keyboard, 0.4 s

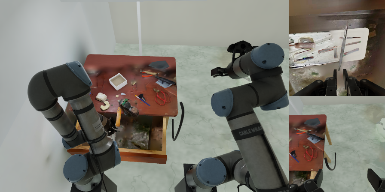R 353 629 535, 1 87 50, 100 2 -5, 88. L -234 1184 513, 36 93 9, 9 -13 99, 17. Camera 1068, -2 83 56, 100 2 0

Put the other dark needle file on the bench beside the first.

L> d3 f9 w1 x1
